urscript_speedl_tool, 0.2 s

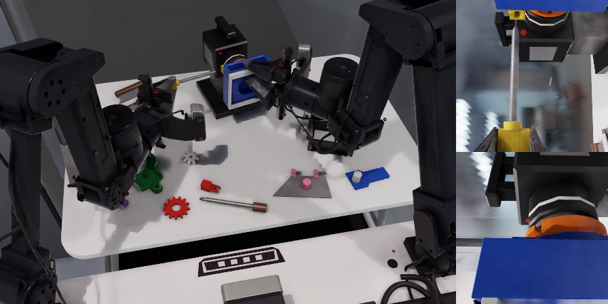R 40 556 680, -84 -1 54, 1 100 2, 27. L -110 559 642, 32 -1 95, 1 100 1, 26. Camera 698, 0 76 65, 100 0 0

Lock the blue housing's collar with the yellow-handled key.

speedl(in_tool([0.000, 0.000, 0.000, 0.00, 0.00, 0.00]), a=5) # right
rq_move(210) # right
speedl(in_tool([0.017, -0.002, 0.015, -0.01, 0.01, 0.02]), a=5) # left
rq_move(213) # left
